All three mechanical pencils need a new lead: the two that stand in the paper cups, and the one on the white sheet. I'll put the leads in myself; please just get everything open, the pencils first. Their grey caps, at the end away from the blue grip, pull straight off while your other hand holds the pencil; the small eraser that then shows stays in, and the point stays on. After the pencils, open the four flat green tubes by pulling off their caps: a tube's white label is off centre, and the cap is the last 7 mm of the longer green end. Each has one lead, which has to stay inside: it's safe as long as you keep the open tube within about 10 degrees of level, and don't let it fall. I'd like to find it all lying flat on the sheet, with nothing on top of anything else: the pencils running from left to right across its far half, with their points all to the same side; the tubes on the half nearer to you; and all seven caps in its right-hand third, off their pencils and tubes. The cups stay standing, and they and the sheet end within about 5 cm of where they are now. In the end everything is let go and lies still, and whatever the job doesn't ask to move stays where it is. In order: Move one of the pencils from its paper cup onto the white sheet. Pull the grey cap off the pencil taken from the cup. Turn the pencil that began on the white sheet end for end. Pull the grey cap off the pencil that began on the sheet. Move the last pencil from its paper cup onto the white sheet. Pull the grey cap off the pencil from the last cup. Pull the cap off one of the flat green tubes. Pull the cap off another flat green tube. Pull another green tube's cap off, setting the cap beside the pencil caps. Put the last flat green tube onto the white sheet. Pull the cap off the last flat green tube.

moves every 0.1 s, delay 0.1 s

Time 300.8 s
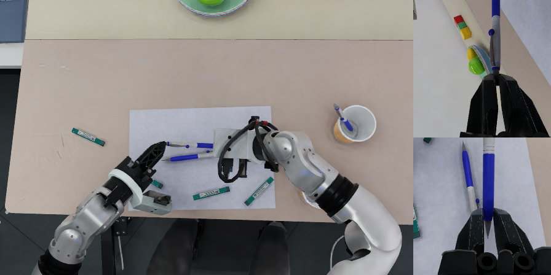C579 R497702284431571511504488599009e558668244 L473688282555542572452587486005e425682214

L491496500
L492497500
L493498500
L492497500
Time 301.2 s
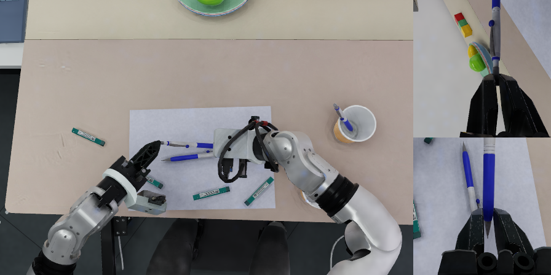C579 R497703284431572511504488599009e558668244 L471687282555542572452587486005e424681214

L491497499
L492497499
L495499500
L497500500
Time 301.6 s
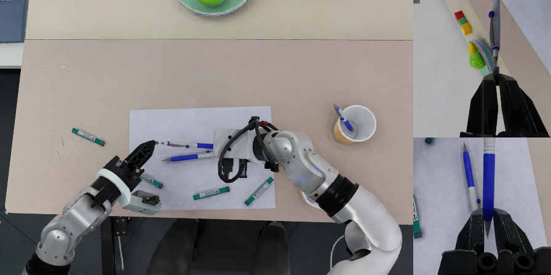C579 R497703284431572511504489599009e558668244 L469685282555541573452587486005e423679213

L498501500
hold
hold
L498501500
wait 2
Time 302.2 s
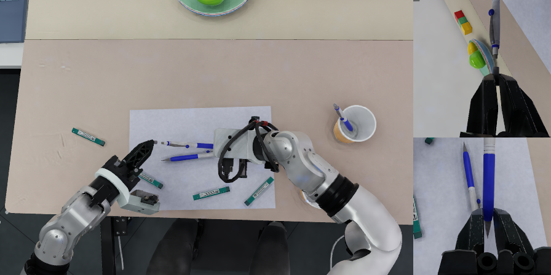C579 R497702284431571511504489599009e558668244 L468685283555542572453587486005e423679213

hold
hold
R500500502500500495490 L497496500
R500499505501500490491 L494492499
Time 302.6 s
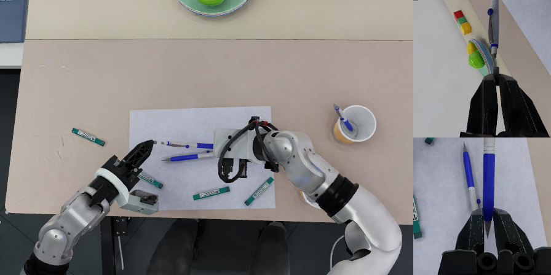C579 R497702284431572511504489599009e556667245 L468685283555542572453587486005e422678213

R498502510501500484492 L490492499
R496507514501500481492 L487494499
R497512518501501478492 L490496500
R499515519501502477492 L495497500
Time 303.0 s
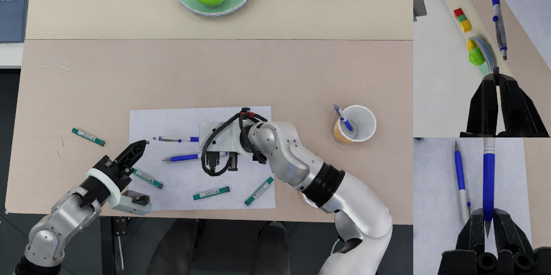C579 R494701289445583511500486599009e550663251 L464683282555542572452587485005e421676212

R501519516501502477492 L499498501
R503522515502502477492
R506520510502502479492
R507515507502502481492
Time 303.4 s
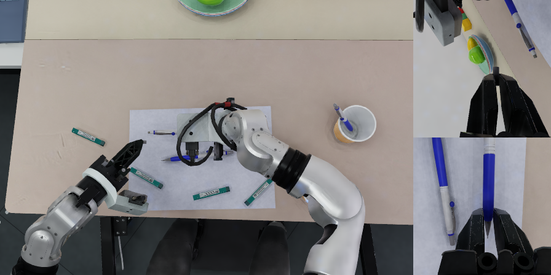C579 R492706293464593512497486599009e541661256 L464683282555542572453587485005e421676212

R507514504502502488492
R505516504502501494492
R504514504502501497492
R502511503
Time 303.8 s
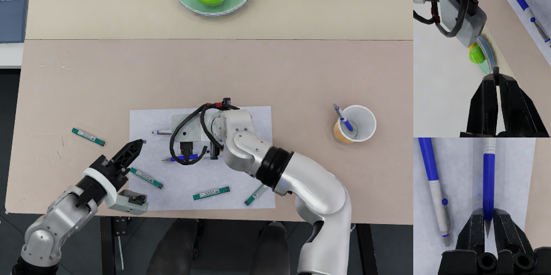C579 R493712294476596513497486599009e536661257 L464683282555542572453587486005e420676213

R502506502501500498514 L503501501495500498500
R502504502501500499512 L506502502490500497500
R503494501501499499509 L515510503484499495500
R504485501 L523518504480499494500
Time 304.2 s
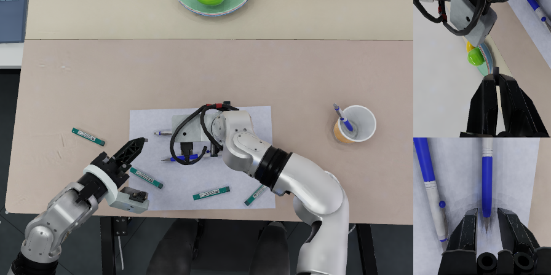C579 R493712294476596513497485599019e537661257 L466682283556546569454586479005e421676216

R515477499501500499500 L526522505479499494500
R524475499501501501500 L525524504480499494500
R526478498 L520522502483499496500
R525479497500501502500 L520520503484499496500
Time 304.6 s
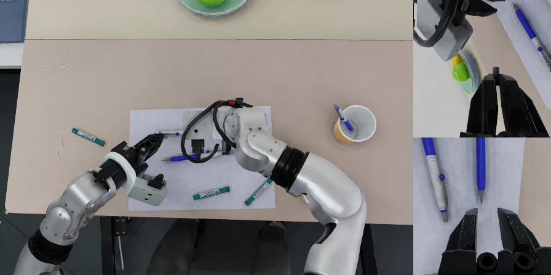C579 R501704294476596515499484599019e544657256 L475688285558556559460583460005e424677225

R528480497500502502500 L521519504484500496500
R529481499500502502500 L520518504485500496500
R528483497500501503500 L521519503484499496500
R531484497500501503500 L523518504483499496500
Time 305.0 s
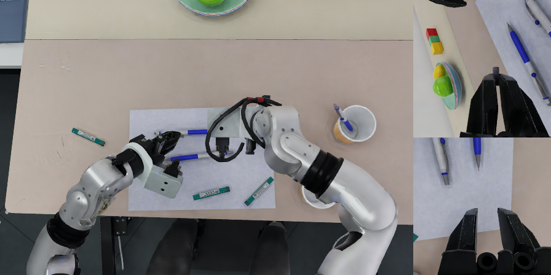C579 R511698293475595516502484599019e553653252 L482693287561563549464576446005e429680232

R528486498500502503500 L521515504485500496500
R520488498500501503500 L522518505484500497500
R515491498500501503500 L526520506482500496500
R511495499 L531521507480500495500
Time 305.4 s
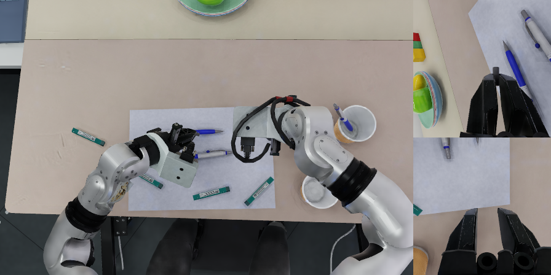C579 R521693292472595517505484599019e559651248 L490698289564568537468566432005e435682238

R504498500 L530523507479500495500
L529523507479500495500
L526521506481500495500
L520515504486500497500
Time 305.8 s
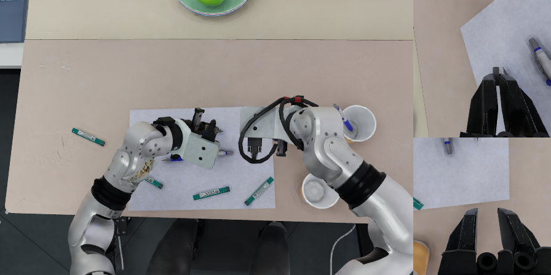C579 R521692292471594517505484599019e560650246 L499705292567571520473549417005e444682245

L517512503489501497500
L516509503491501497500
L515508502491501497500
L513506501493501498500
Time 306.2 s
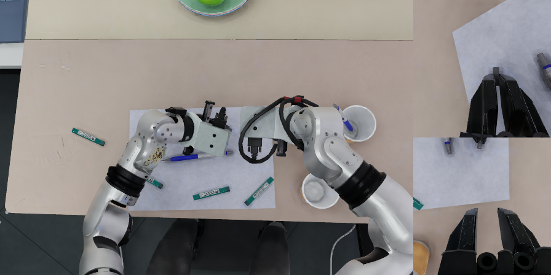C579 R521692292471594517505484599019e560650246 L503710293569571512476538411005e450681248

L512504501495502498500
L511502500497502498500
L510502500496502498500
L510502500494502498500
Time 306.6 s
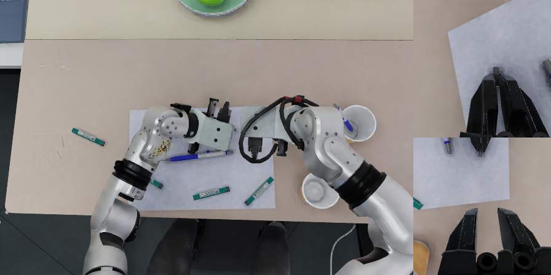C579 R521692292471594517505484599019e560650246 L505712294570571507477532408005e454680250

L510503500492502497500
L508502499495502498500
L506499499498502498500
L505497499
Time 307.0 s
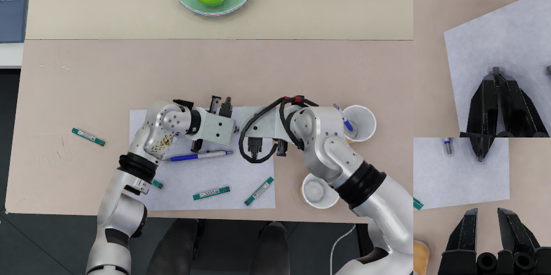C579 R521692292471594517505484599019e560650246 L506714294572569502478526406005e456678252

L505497499
L505497500
L505497499
L505497499
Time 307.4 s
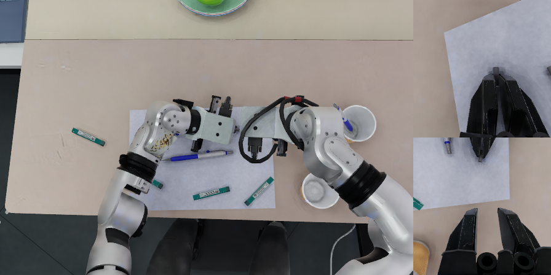C579 R521692292471594517505484599019e560650246 L507714294572569501477526406005e457678252

L503497500
L502498500
hold
hold
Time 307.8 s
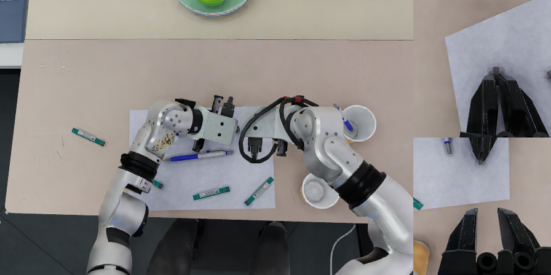C579 R521692292471594517505484599019e560650246 L507713294572569501476526406005e457678252

hold
R500497498497502503500 L500500500500500500511
R501494496494505506500 L500500500500500500511
R496497489491507510500 L498492500500500500507
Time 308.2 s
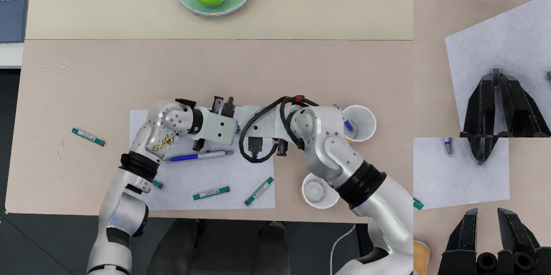C579 R521692291469594515507487599019e561651246 L508713294572569501476526407015e457678252

R493501483489509512500 L496484500
R488508480488509513500 L487481496499497504515
R485511480489509513500 L479482491497493508515
R485514483489509513500 L474486487496490513508
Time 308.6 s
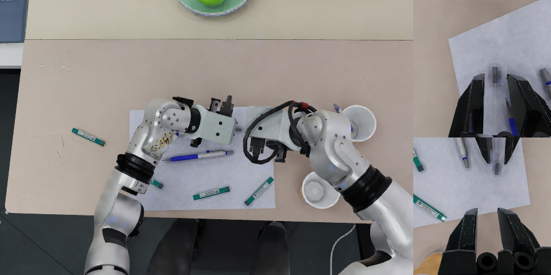C579 R519694286458591507518500598019e562653245 L505709293570572501476525406025e454678252

R484515484489509513500 L472489487496488516500
R487511490490508512500 L470493486495487518500e476490498
R491508494491507510500 L468495485495487518500e476485500
R493508498495504506500 L468497482494487518500
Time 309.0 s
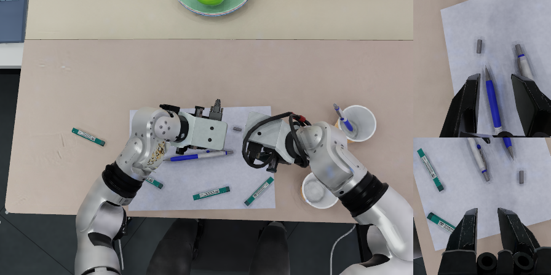C579 R514699281444583500527518595019e562659243 L493704289551586508486517403029e446676250

R494511499498502503500 L472497481493487517500
R495507499 L469497484494486517500
R498504499 L468498487495486517500e485477503
L477500491497490512500e488480503
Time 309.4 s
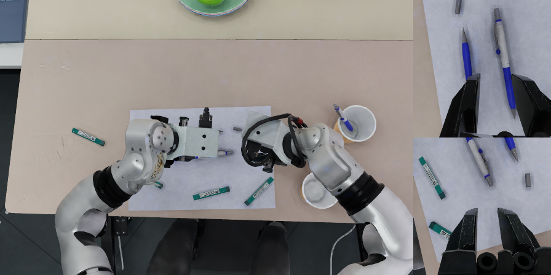C579 R513702281442582500529520594019e562661243 L484703283531595508496510401029e441671251

L480502490496491510500
L483505490496492509500
L480502493497491510500
L484501496498493508500
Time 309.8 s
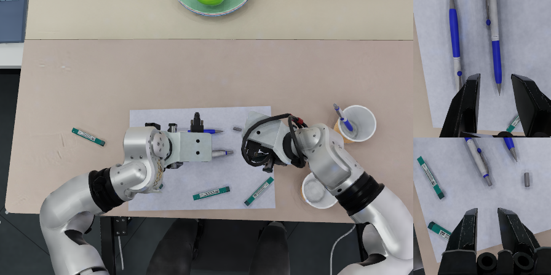C579 R513702281442582500529520594019e562661243 L479703280519598506502505400029e438665253

L486503498499492509500e499484505
L488504500499491509500e503484507
L490506497497492508500
L493509498497494504500
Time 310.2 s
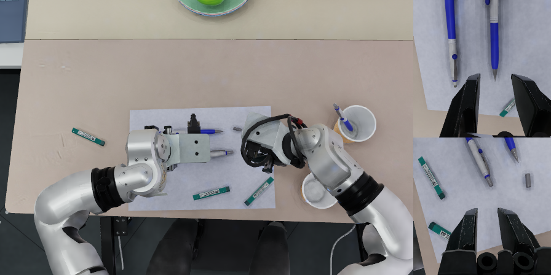C579 R513702281442582500528520594019e562661243 L476703279509599506507505400029e439661254

L496509501499496502500
L498508504
L497508504
L497505504e498498500
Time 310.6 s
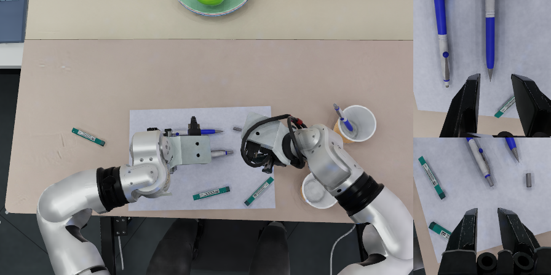C579 R513702281442582500528520594019e562661243 L475707278506600504510503401029e440661255

L497502504e498496500
L498501501
L497500503
L497499504
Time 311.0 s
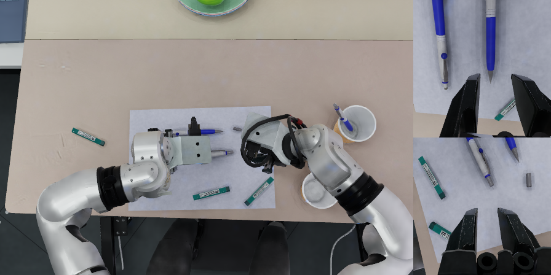C579 R513702281442582500528520594019e562661243 L475707278506600504509503400029e440660255

L497499504
L498499503
L499499502
hold
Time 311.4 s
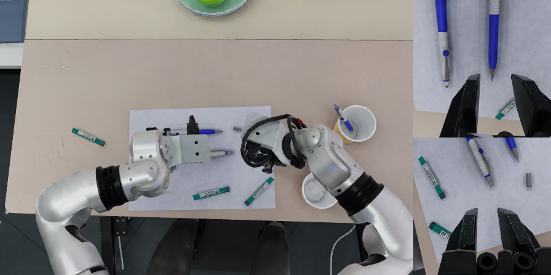C579 R513702281442582500528520594019e562661243 L475707279506600504511504401029e439660255

hold
hold
hold
L500508501
L501515501500499499500
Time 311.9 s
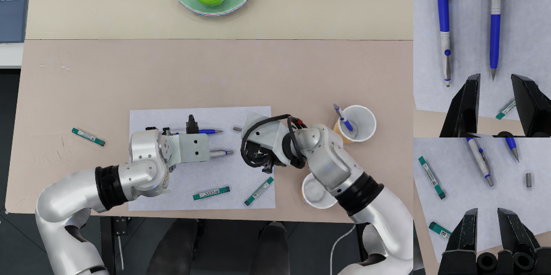C579 R513702281442582500528520594019e562661243 L474707279506600504512504401029e439661255

L503518502
L504516503
L503511503
L502508502
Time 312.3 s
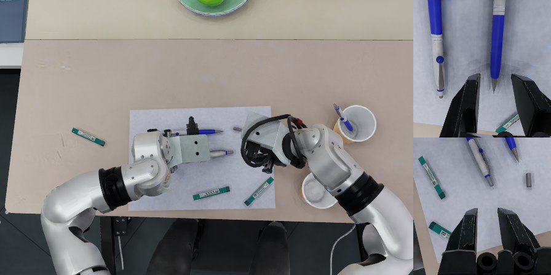C579 R513702281442582500528520594019e562661243 L475714279507600504513503401029e440665254

L502503501501501500491
L502501500501501500491
L502501500501501500495
L502501499
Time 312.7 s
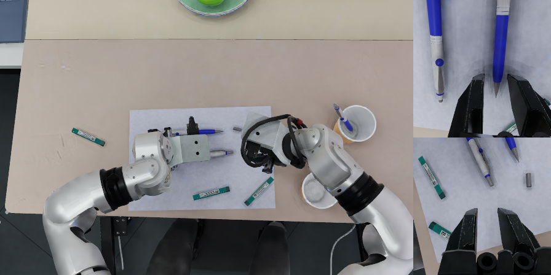C579 R513702281442582500528520594019e562661243 L475715279507600505513504401021e440666253

L502501499
L502500499
L502500499500501500478
L502501499500501499478
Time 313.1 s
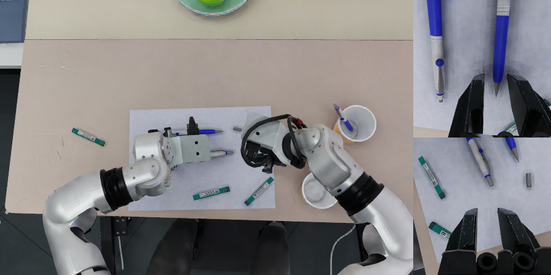C579 R513702281442582500528520594019e562661243 L475715279507600505513504401010e440666253

L500501500500500500490
L500500500500500500492
L500500500500500500492
L500500500500500500492
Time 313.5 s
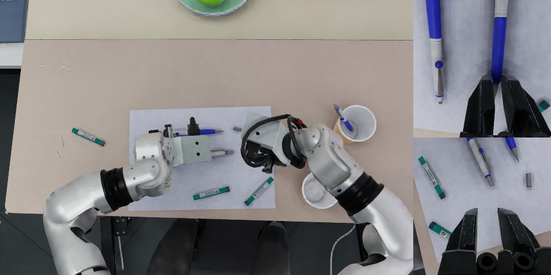C579 R513702281442582500528520594019e562661243 L475715279507600505513504401008e440666253

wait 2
L501495501
L502489502
L506484506502505500492
L510483508504510500492
L512486511506515500492
L512490512506515499492
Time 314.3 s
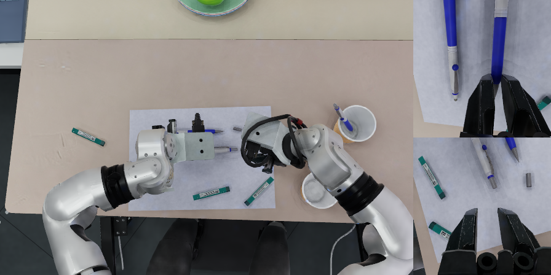C579 R513702281442582500528520594019e562661243 L478709282508599509503509400008e441663255

L510493511505513499492
L508496511505511500492
L508497510505510500492
L507498510505509500492
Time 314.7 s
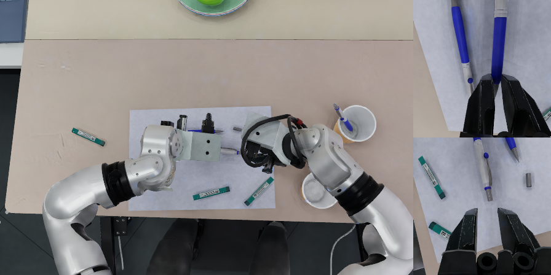C579 R513702281442582500528520594019e562661243 L481708285511599513489514402008e442661256

L507497509505508500492
L506497508504506500492
L505499508505509500492
L504501507506511499492
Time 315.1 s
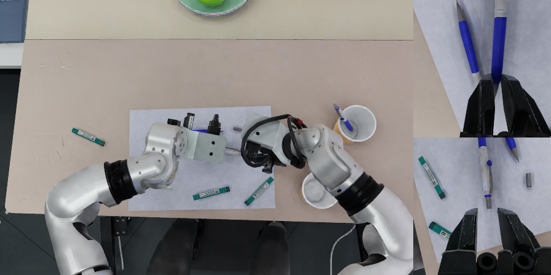C579 R513702281442582500528520594019e562661243 L483709287512598516480518404008e442662256

L502501505505509499492
L500500503502504500492
L500498502
L499498502
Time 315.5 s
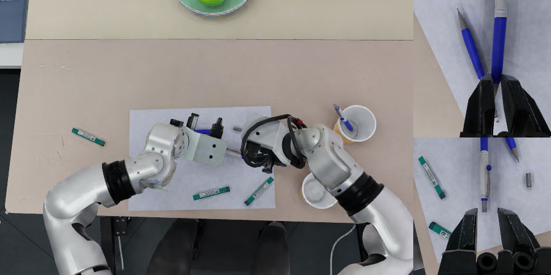C579 R513702281442582500528520594019e562661243 L484710287515597518472521406008e442662256

L500497502
L499497502
L499498502
L499498501
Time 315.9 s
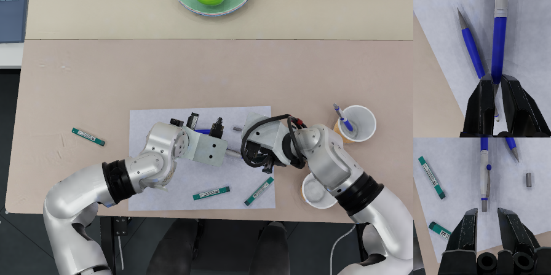C579 R513702281442582500528520594019e562661243 L484709288514597518472521406008e442662256

L499499501
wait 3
R498505500
R497509499
R496511499
R497507499
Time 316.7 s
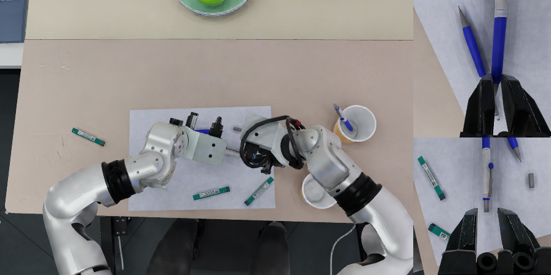C579 R512704280442581499528521594019e562662243 L484709288514597518472522406008e442662256

R498506500
R498507499499500499500
R496509499
R497507500
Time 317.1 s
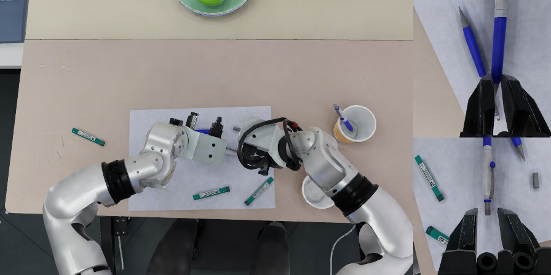C579 R511706280442581499528521593019e561663243 L484709288514597518472522406008e442662256

R499506500
R499505500
R498504499
R499502500
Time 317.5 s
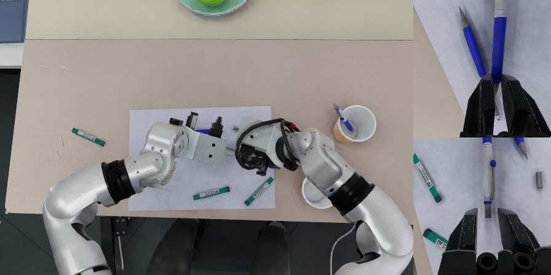C579 R510708280442582499529522593019e560664243 L484709288514597518472522406008e442662256

hold
hold
hold
R500501500500500500487
R500501500500500500487
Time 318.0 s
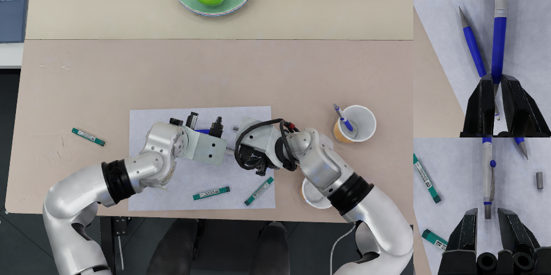C579 R510708280442582499529522593014e560664243 L484709288514597518472522406008e442662256

R500501500500500500493
hold
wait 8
L501500500500500500509
hold
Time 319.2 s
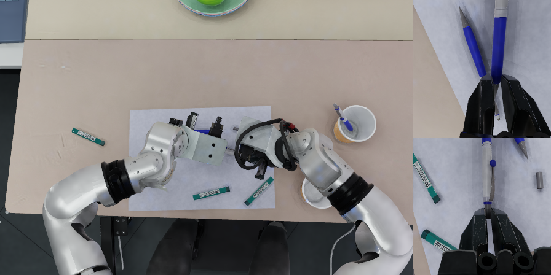C579 R510708280442582499529521593005e560664243 L484709288514597518472522406009e442662256

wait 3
R501499499
R503499499
R506499498
R508499498
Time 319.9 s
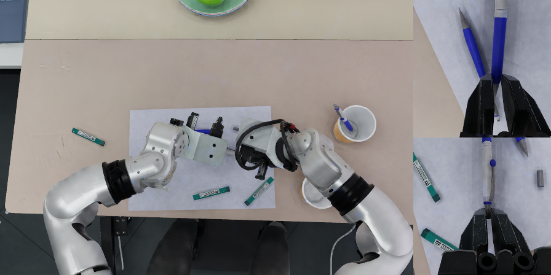C579 R511709280442582499529522593005e561664243 L484709288515597518472522406009e442662256

R508499498
R506498498
R506497498
R508497498
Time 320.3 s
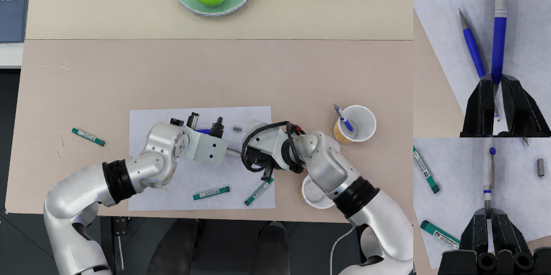C579 R514709279443582499529522593005e562664241 L484709288515597518472522406009e442662256

R506497499
R503497500
R500497501
R500497501
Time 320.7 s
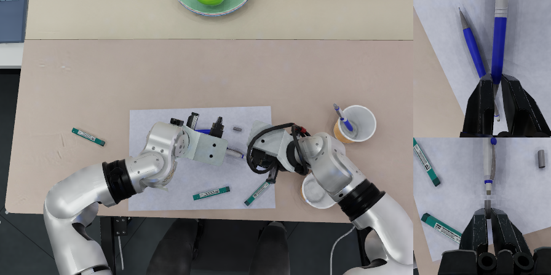C579 R515709278443582498529522593005e563663240 L484709288514597518472522406009e442662256

R500497501
R500497501
R500498501
hold
hold
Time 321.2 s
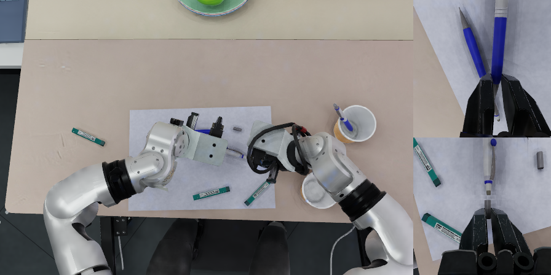C579 R515708278442582499529522593005e564663240 L484709288514597518472522406009e442661256

hold
R502499504503499500500 L500499500501505501490
R504498508505499499500 L500498500501511503491
R502505519508499498500 L500496499502518505492
R500512527509498498500 L501495497501521507492
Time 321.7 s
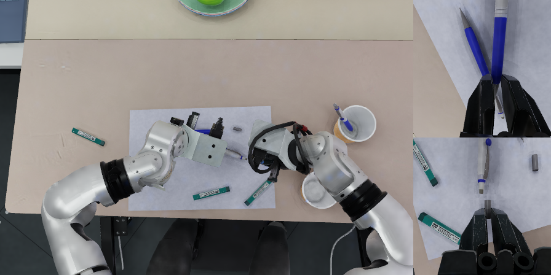C579 R516708281443582502528517594005e563664241 L484708288514597519462523410008e441660256

R498516523509498498500 L501494496501523507492
R501517513508498497500 L502494496501523508492
R501511505505499498500 L501494496501523508492
R500507501 L501494496501523508492
